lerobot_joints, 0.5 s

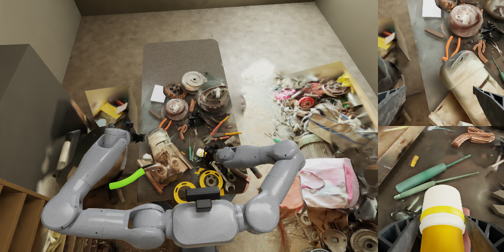R joints 2 -47 -47 -105 84 5 -14, 430 -65 35, 46 47 -75, 79 -61 10, 47. L joints 112 17 -111 -113 -117 47 17, 462 296 283, 55 -15 -82, -28 -96 -1, 83. Camera -98 47 1282, 51 -3 -86, -8 -100 -2
{"right_j1.pos": 1.6, "right_j2.pos": -47.1, "right_j3.pos": -46.9, "right_j4.pos": -104.9, "right_j5.pos": 84.2, "right_j6.pos": 4.6, "right_j7.pos": -14.4, "right_grip.pos": 57, "left_j1.pos": 111.6, "left_j2.pos": 16.7, "left_j3.pos": -110.9, "left_j4.pos": -112.8, "left_j5.pos": -117.3, "left_j6.pos": 46.6, "left_j7.pos": 17.3, "left_grip.pos": 100}

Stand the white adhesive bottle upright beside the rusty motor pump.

{"right_j1.pos": 14.0, "right_j2.pos": -44.4, "right_j3.pos": -50.9, "right_j4.pos": -113.5, "right_j5.pos": 73.1, "right_j6.pos": 12.2, "right_j7.pos": -10.0, "right_grip.pos": 42, "left_j1.pos": 111.6, "left_j2.pos": 16.7, "left_j3.pos": -110.9, "left_j4.pos": -112.8, "left_j5.pos": -117.3, "left_j6.pos": 46.6, "left_j7.pos": 17.3, "left_grip.pos": 100}
